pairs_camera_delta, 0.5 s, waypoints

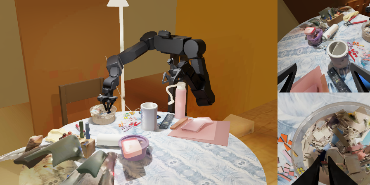R -204 111 1826, -9 98 20, -86 -18 47, 15. L 187 -68 1726, -62 60 -51, -61 5 79, 99. Camera 811, 0 -94 -34

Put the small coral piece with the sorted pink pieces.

R: position x=+0 y=+0 z=+0 rotation rx=+0.1 ry=+0.1 rz=+0.0 grip=-7
